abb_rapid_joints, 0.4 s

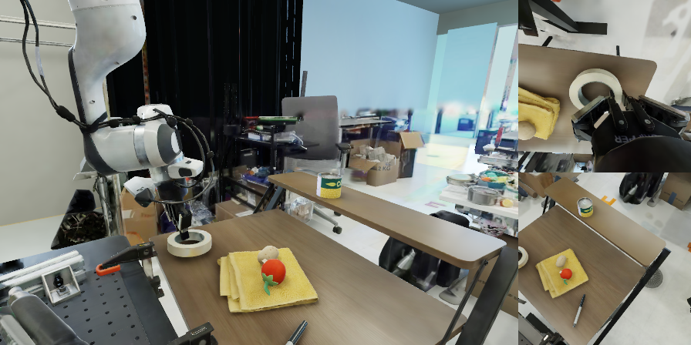R joints 31 43 1 -122 -31 170 57, 467 320 28, 13 0 -99, -9 100 -1, 21. Camera 255 -410 391, 52 82 -25, 85 -53 0
MoveAbsJ [31.3,42.9,0.6,-121.7,-30.6,170.3,56.7], vmax, fine, tool0;
g_MoveTo 20.6;

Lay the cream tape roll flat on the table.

MoveAbsJ [32.4,45.5,-0.7,-117.8,-30.9,171.1,57.3], vmax, fine, tool0;
g_MoveTo 0.0;
